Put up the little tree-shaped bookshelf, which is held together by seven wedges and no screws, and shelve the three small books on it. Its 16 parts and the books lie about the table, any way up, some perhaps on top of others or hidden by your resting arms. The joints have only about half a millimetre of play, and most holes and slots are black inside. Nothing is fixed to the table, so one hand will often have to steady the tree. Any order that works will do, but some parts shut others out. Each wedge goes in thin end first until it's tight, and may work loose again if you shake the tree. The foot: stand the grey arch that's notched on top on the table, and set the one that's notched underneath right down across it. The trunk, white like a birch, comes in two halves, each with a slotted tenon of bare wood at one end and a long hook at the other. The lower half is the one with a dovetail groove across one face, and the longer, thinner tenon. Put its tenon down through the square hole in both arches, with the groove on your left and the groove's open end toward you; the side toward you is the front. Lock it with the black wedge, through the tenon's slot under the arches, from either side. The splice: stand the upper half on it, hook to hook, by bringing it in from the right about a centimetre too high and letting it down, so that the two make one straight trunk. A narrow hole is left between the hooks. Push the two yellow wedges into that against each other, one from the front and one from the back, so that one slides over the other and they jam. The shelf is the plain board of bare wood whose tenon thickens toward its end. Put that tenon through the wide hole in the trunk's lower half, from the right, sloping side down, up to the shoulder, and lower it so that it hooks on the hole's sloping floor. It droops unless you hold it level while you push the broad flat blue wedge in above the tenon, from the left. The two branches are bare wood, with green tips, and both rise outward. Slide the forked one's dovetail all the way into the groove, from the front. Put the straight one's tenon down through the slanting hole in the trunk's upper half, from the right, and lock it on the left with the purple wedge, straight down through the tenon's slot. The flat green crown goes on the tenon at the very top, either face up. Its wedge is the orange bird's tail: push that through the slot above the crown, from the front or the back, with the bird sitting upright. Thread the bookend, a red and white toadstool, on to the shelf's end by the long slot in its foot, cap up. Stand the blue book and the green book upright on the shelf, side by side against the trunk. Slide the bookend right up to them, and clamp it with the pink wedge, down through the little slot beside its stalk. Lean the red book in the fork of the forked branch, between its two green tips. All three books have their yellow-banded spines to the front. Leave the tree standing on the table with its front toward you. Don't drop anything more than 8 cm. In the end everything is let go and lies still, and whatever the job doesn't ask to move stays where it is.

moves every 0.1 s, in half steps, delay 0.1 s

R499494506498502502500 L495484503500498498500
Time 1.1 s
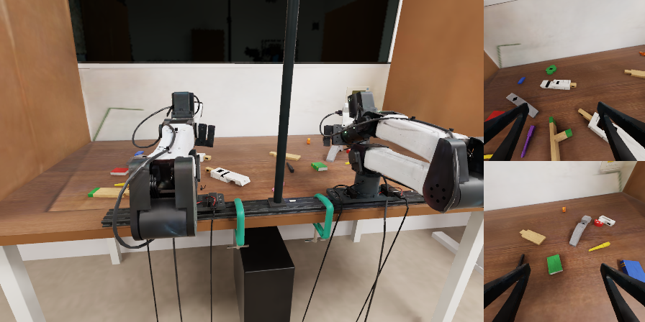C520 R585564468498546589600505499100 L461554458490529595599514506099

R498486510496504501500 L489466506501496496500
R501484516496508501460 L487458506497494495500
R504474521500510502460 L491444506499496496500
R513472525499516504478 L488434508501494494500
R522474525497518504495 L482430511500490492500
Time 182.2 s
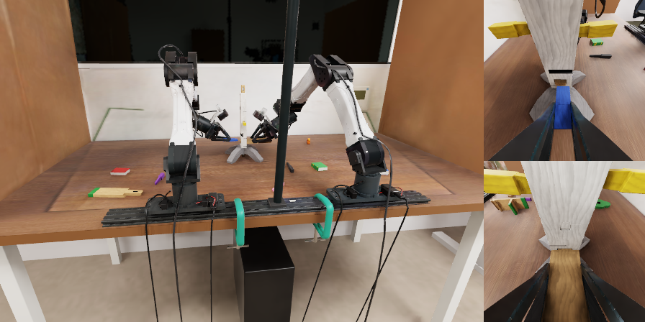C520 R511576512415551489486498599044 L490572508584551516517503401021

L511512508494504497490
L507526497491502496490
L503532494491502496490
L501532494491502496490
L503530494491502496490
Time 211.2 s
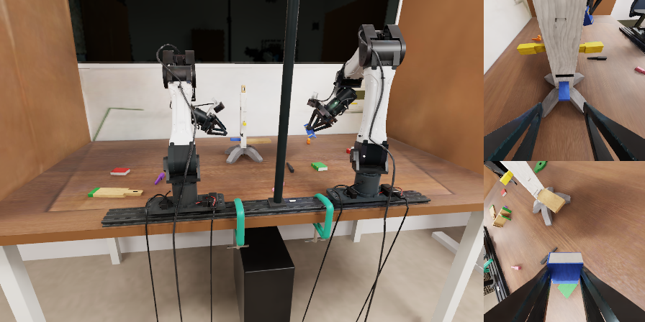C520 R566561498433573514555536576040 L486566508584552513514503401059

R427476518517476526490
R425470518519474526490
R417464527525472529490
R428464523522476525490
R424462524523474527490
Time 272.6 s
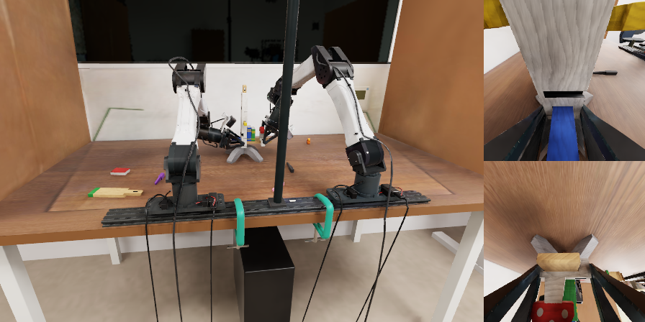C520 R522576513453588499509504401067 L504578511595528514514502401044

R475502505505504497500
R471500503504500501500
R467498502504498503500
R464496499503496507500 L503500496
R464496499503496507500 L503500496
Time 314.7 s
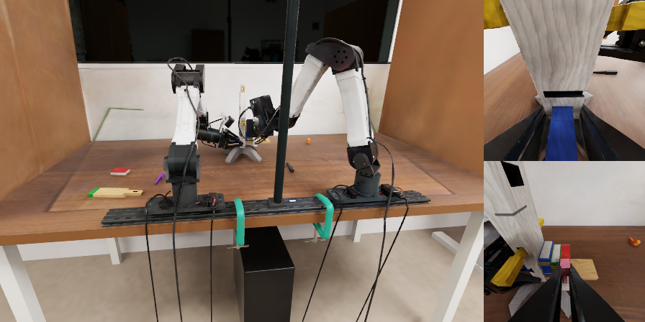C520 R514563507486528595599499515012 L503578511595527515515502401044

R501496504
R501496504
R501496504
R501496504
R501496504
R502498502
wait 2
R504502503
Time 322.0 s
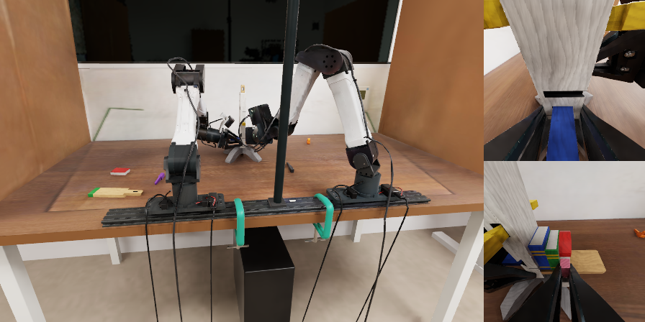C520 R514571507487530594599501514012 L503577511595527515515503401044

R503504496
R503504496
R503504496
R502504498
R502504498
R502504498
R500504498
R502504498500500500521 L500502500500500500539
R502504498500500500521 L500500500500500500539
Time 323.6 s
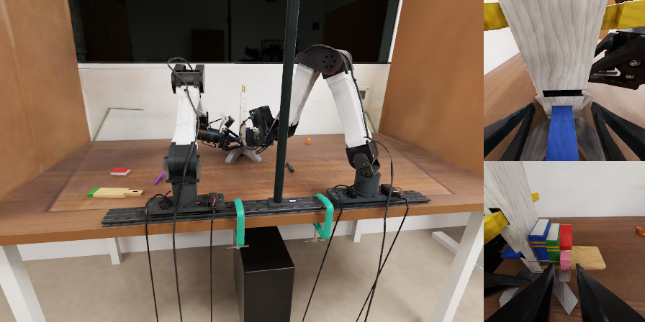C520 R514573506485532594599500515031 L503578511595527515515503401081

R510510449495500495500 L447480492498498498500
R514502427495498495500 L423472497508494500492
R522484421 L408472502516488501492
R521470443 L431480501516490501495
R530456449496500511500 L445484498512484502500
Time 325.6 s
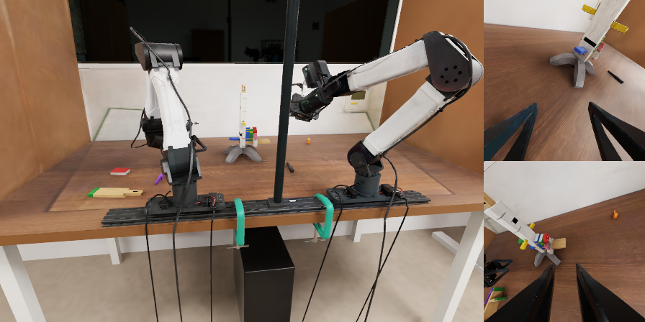C520 R547543484467547582592534517031 L461578489567542561574465442073

R532448480487480524500 L463494483487474502500
R547436481487480526500 L456494475487470504500
R520440481495478524500 L464492485491476502500
R516442479495474524500 L466492485491476502500
R528448473491474525500 L463494481489474502500
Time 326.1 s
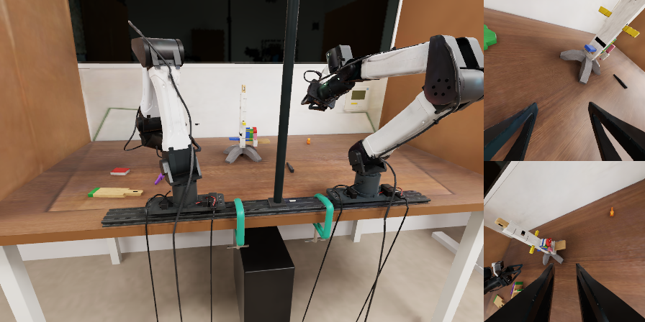C520 R558535484459550577586548515031 L455579485558547566581460457073

R542436474491474527500 L458494474485470501500
R515442476498474522500 L466494485489478502500
R509440473499470526500 L463496479487474502500
R525448468490470531500 L459498470484470501500
R525448474494472529500 L461496470484470501500
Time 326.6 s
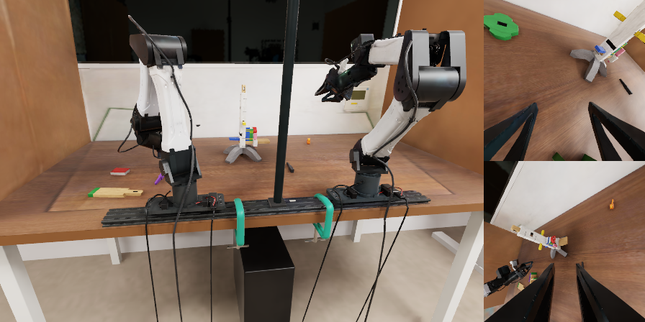C520 R569527480450552569578561511031 L450578480548553570587458473073

R499450484508472520500 L455494469483466503500
R480464486514476513500 L451496460479462502500
R480470486515484507500 L444496452475456501500
R486478489509490506500 L440496452475454501500
R490482490507492505500 L442498450475454501500
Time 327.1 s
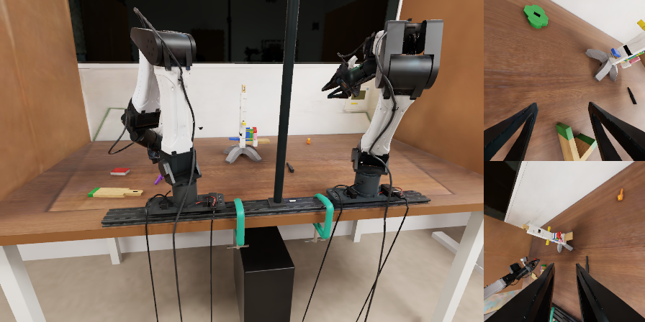C520 R572524479439550562571568515031 L442577472532562572589455499073

R492482490507494503500 L443498448473452501500
R494484491506496503500 L443498446473452501500
R495488493 L441496446473452503500
R498494498 L443498446473452503500
L443496446473452503500
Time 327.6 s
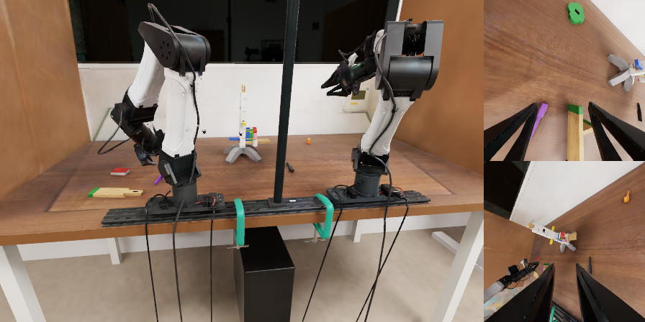C520 R571521478437547562570569519031 L433577461513574566584457532073

L441494446473450503500
L439488447475450505500
L435484449474450507500
L432478450476450510500
L432476450476450510500
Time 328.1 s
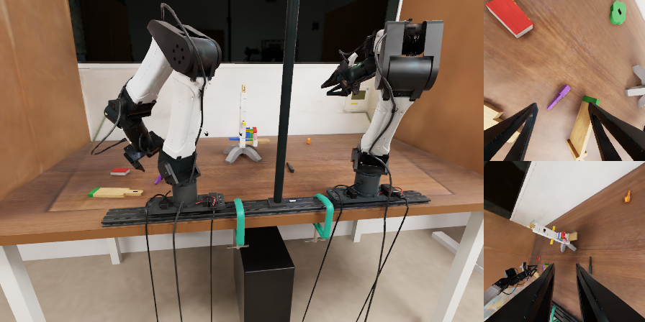C520 R571521478436546562569569519031 L426578450498585553569464562073

L433474448476450510500
L435474449474450509500
L435474449474450509500
L437476449474448509500
L439478447474448509500
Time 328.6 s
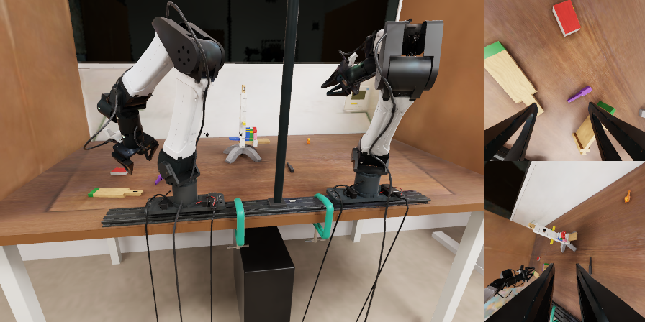C520 R571521478436546562569569519031 L418577440486593535549476584073

L443482446472448509500
L445484447472446509500
L450486452472448509500
L453490456472448509500
L459500470478460508500
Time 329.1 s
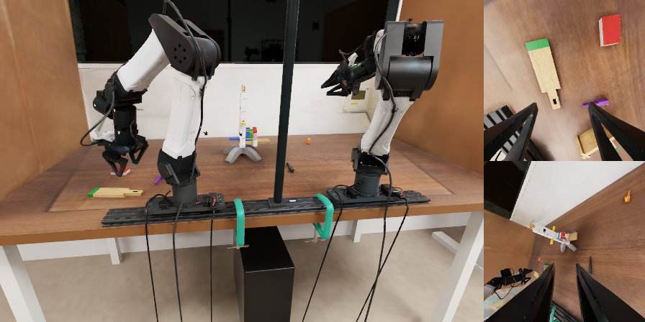C520 R571521478436546562569569519031 L412577431479597513523492597073

L463506481484470509500
L469506492490480510500
L470504496494486511500
L476506495494490509500
L481510494493492507500
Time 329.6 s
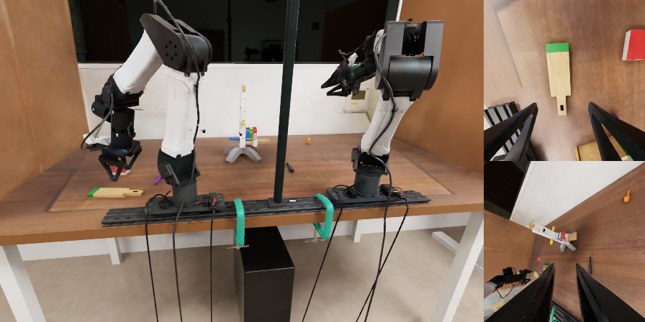C520 R571521478437547562570569519031 L408580428477597503508499600073

L483514493491492504500
L487516491491492504500
L489510494493494505500
L491504492493496505500
L491502494495496505500
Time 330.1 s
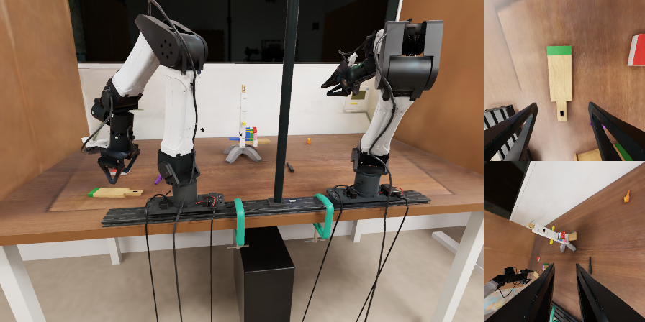C520 R571521478437547562570569519031 L406582428476597501505500600073

L491502494495498505500
L493502495495498503500
L493500495495498503500
L495500495495498503500
L494500497
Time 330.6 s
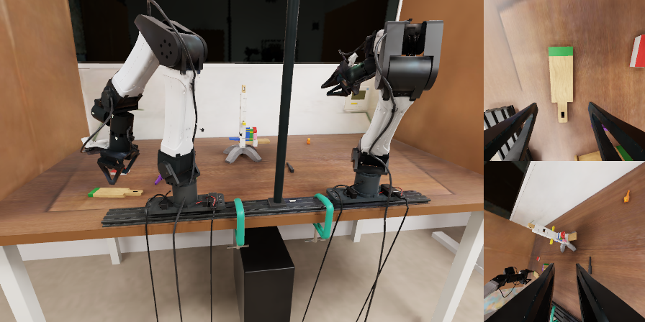C520 R571521478437547562570569519031 L406582427475597500504502600073

L496500499
hold
hold
hold
L494518501500498502500
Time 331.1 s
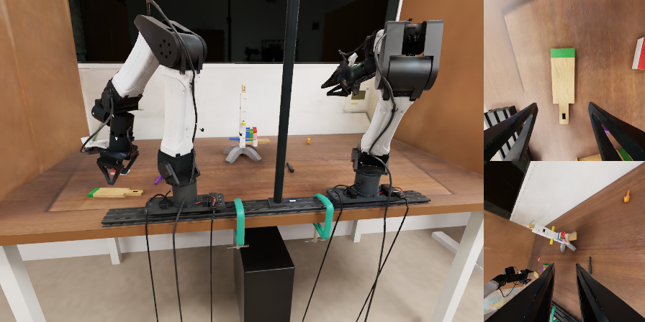C520 R571521478437547562570569519031 L405582427474597498504503600073

L488534498
L495540493
L500538492
L497532493
L497528493
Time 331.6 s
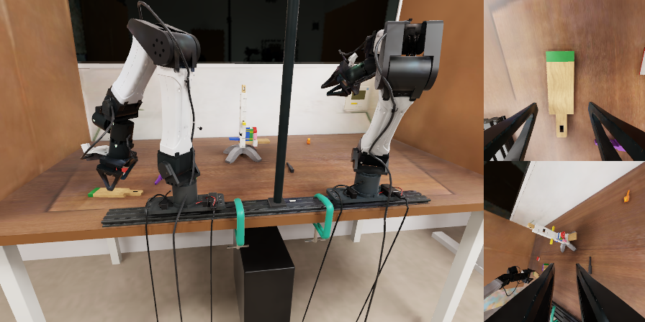C520 R571521478437547562570569519031 L403588428473596499503502600073

L502522492
L500518492
L498518491
L498518491
L500516492
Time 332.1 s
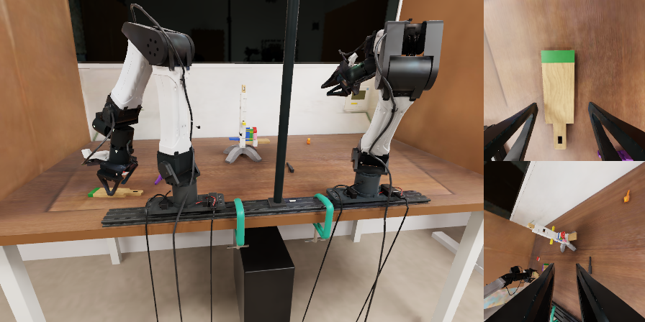C520 R571521478437547562570569519031 L402592429473596498503502600073

L500514492
L498514489
L500510490
L500506490
L500504492
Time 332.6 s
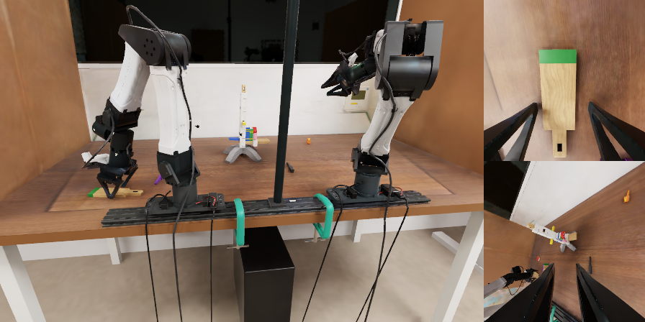C520 R571521478437547562570569519031 L402594428473596498503503600073

L500504492
L500504492
L500502492
L501502494
L503502494
L503502496
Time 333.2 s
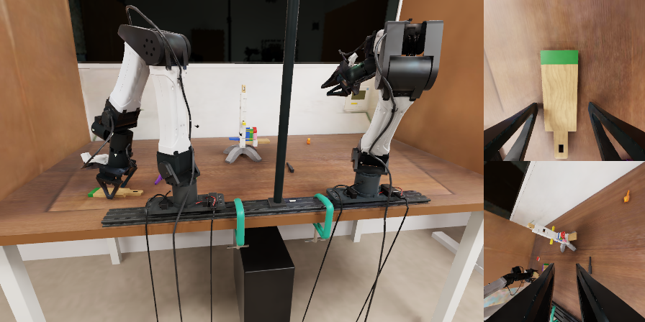C520 R571521478437547562570569519031 L402594428473596498503503600073

L486480518506502509500
L468458541511504516500
L484448529506504511500
L500440512501502506500
L506430509503502505500
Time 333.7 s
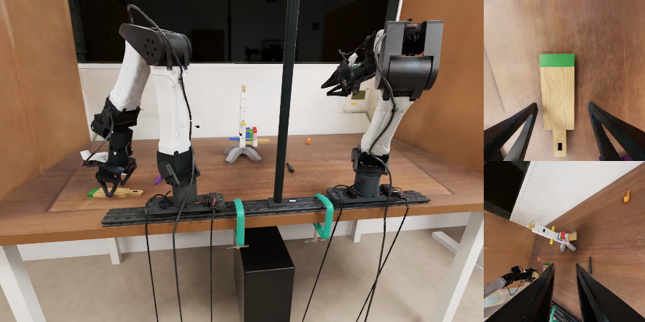C520 R571521478437547562570569519031 L402592428473596498504503600073

L501426516507502507500
L501438515507500505500
L504454511506500501500
L507468507504498499500
L502454513506498503500
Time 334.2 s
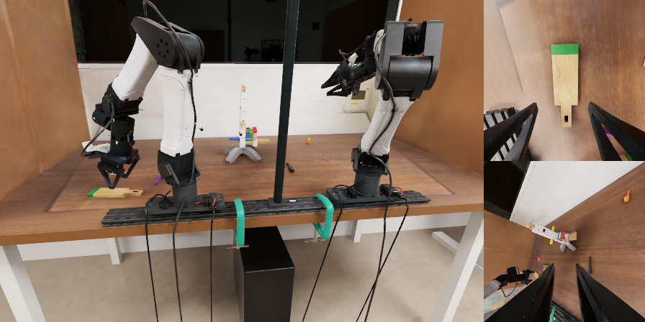C520 R571521478437547562570569519031 L406585426476597496505505600073

L499436516507498505500
L490442520511498508500
L485456524510498510500
L490472520509498506500
L492476521507500505500
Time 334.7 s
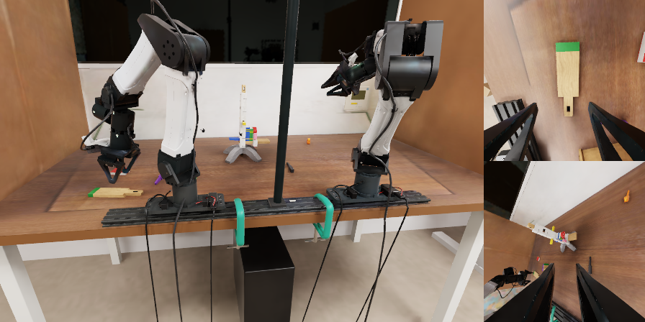C520 R571521478437547562570569519031 L408581425477597495505506600073

L490476520509500506500
L490476520509498506500
L493478517507498505500
L497486514506500503500
L500494508
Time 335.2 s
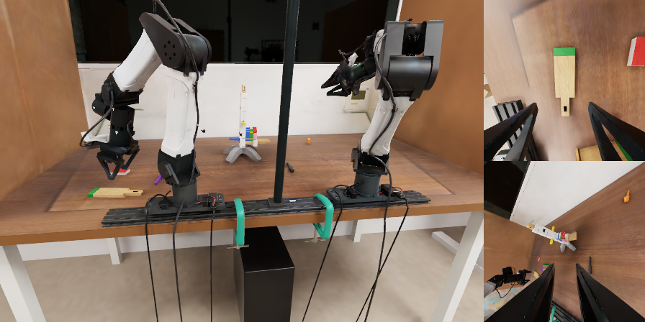C520 R571521478437547562570569519031 L407578427475597498504504600073

hold
hold
L496508499
L494514499
L493518497500498500500
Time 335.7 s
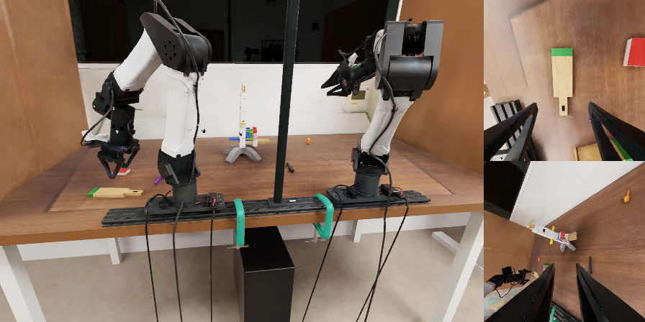C520 R571521478437547562570569519031 L406577427474597499504502600073

L497520493
L500526492
L502532492
L502536490497500495500
L507536487495500493500
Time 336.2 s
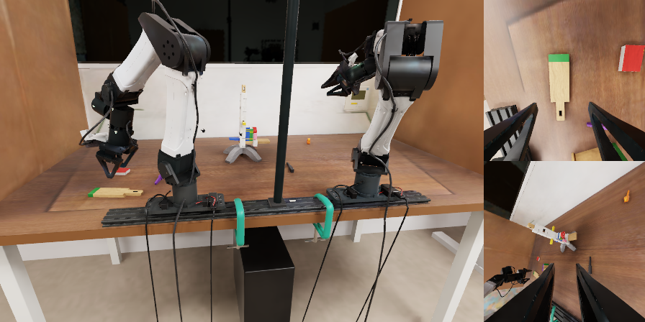C520 R571521478437547562570569519031 L404578429472596501504500600073

L511532484493500493500
L511528484495500493500
L509526483495500495500
L509526483495500495500
L509524483495500495500
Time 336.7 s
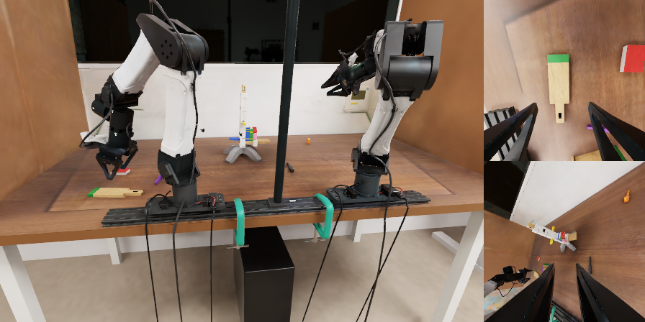C520 R571521478437547562570569519031 L404579429472596501504501600073

L509520487495500495500
L505510493
L501506496
hold
hold
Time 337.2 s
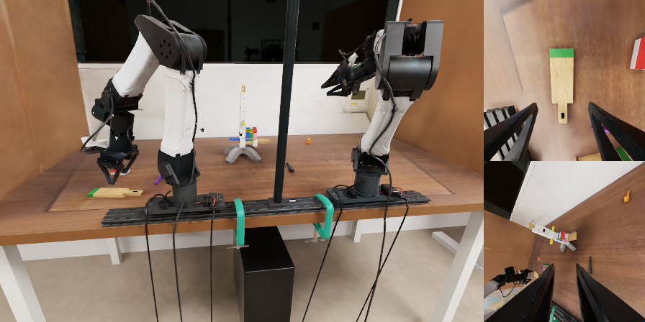C520 R571521478437547562570569519032 L405582427474597499503502600073

hold
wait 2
L494520497
L489536496499498504500
L493536493
L497532493
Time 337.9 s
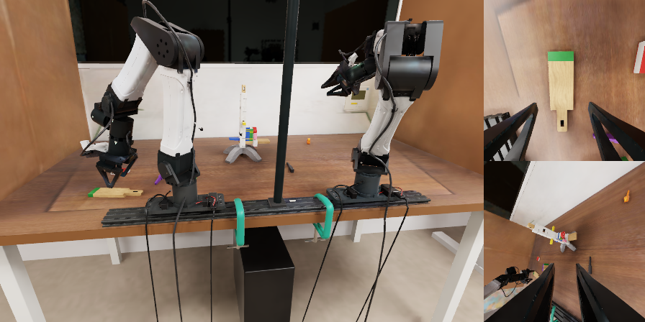C520 R571521478437547562570569519032 L404586428473596499503501600073

L493526497
L494526499
L496518497
L496514497
L494512497
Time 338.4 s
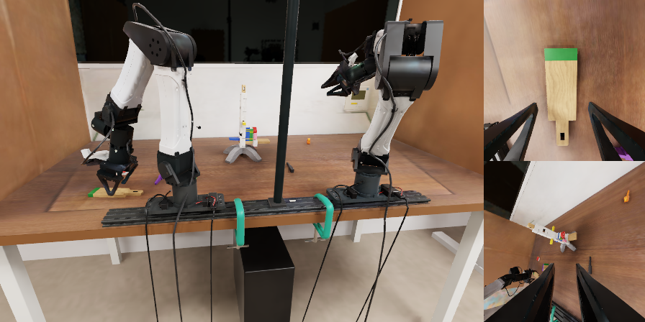C520 R571521478437547562570569519032 L403591428473596499503502600073

L495516495
L497512495
L499512496
L496510497
L496506497
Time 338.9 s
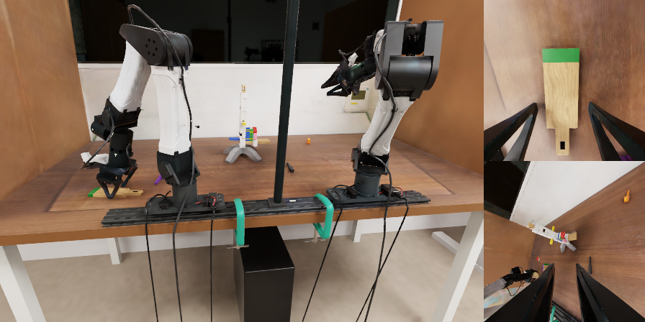C520 R571521478437547562570569519032 L402594427473596499503502600073

L498502498
hold
hold
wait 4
L500502498500500500460
L500502498500500500460
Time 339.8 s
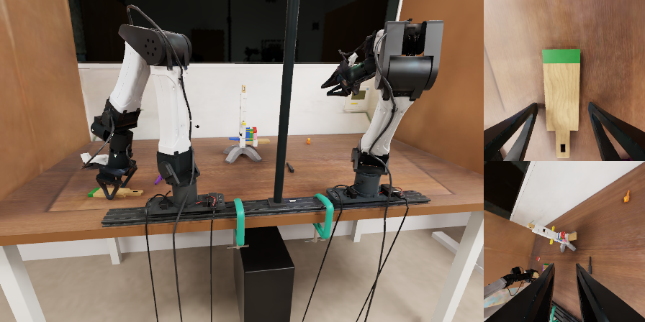C520 R571521478437547562570569519032 L402594427472596499503502600062

L502502498500500498481
L504502501500500498490
L504502501500500498490
L504502501500500498490
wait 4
L493472505502500502490
L486444508503500507490
L477434512506500511490
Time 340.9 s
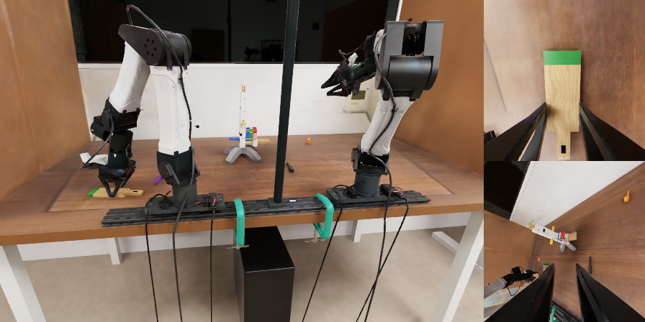C520 R571521478437547562570569519032 L403594426475597496503505600043

L475416532513508517490
L480402549517518518490
L485414548515516515490
L501432555520526514490
L523448558522536512490
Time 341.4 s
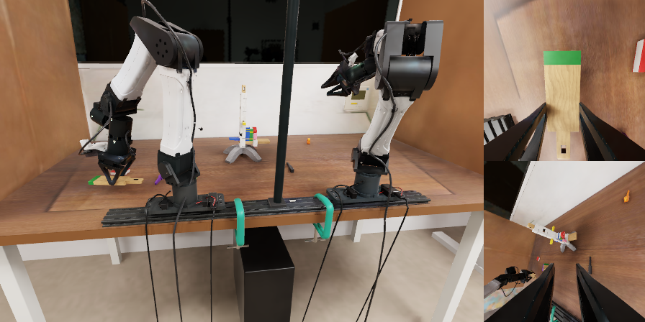C520 R571521478437547562570569519032 L403584429473596501507501600043

L529446569526544515490
L533448574526548515490
L535452574526550515490
L537454572526550515490
L542458569524552515490
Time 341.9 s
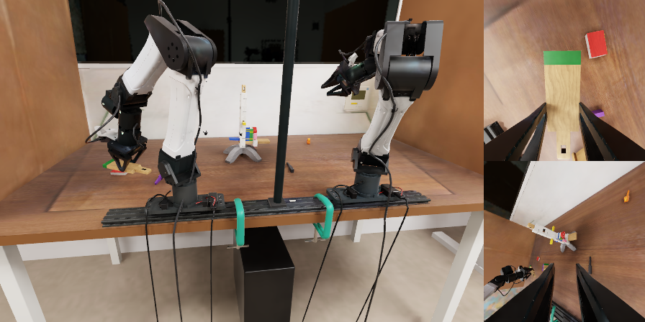C520 R571521478437547562570569519032 L409577440470593520533490594043

L544460566522552512490
L547462562520552512490
L549462561520552514490
L551464561520552514490
L554464557520550514490
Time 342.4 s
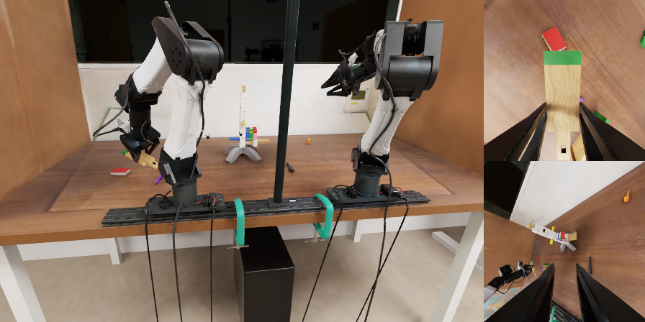C520 R571521478437547562570569519032 L418573450474589538560484578043

L556462556522552514490
L558460556522552514490
L561458555521554516490
L563458553521554516490
L566458549521554516490
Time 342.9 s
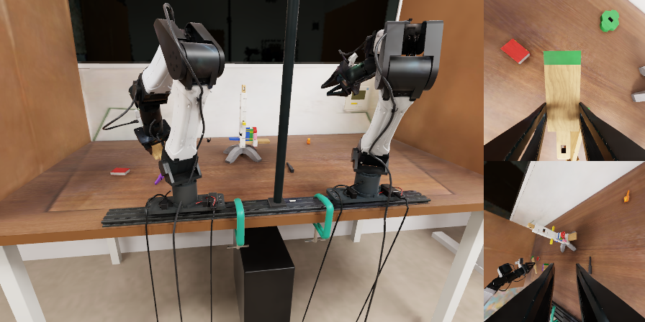C520 R571521478437547562570569519032 L430569460483584552582482554043

L568458548522552514490
L569458544522552514490
L571456542522552514490
L574456541522554514490
L574454539522554514490
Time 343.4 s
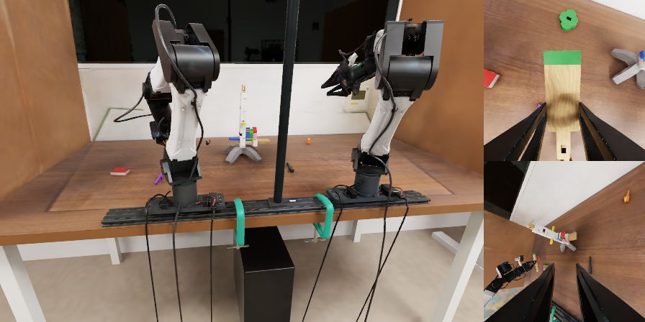C520 R571521478437547562570569519032 L442566467496579561596485525043

L574450539524554515490
L574444539526554515490
L576440539528554516490
L576434541528554516490
L577428544530554514490
